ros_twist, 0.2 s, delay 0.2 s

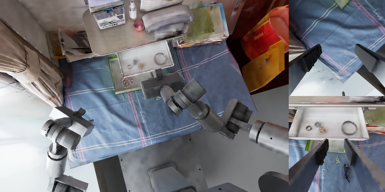R 489 -69 271, 64 -2 -77, -2 -100 0, 33. L 403 303 172, 17 -20 -97, -74 -67 0, 70. Camera 225 65 1198, 19 -6 -98, -27 -96 0

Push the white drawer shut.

right_twist: {linear: {x: 0.001, y: 0.002, z: -0.060}, angular: {x: -0.01, y: 0.00, z: 0.00}}
right_gripper: {position: 0.032}
left_twist: {linear: {x: 0.000, y: 0.000, z: 0.000}, angular: {x: 0.00, y: 0.00, z: 0.00}}
left_gripper: {position: 0.070}
